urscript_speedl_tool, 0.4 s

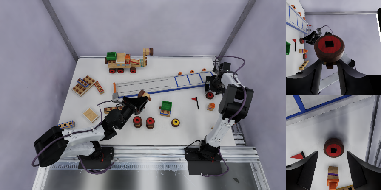R 443 915 563, 6 94 33, 99 -1 -16, 65. L -5 710 398, 56 -7 82, -4 -100 -5, 31. Camera 960, -2 86 51, 100 2 0

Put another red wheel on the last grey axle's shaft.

speedl(in_tool([-0.012, 0.003, 0.029, 0.00, 0.00, 0.00]), a=5) # right
rq_move(55) # right
speedl(in_tool([0.000, 0.000, 0.000, 0.00, 0.00, 0.01]), a=5) # left
rq_move(255) # left
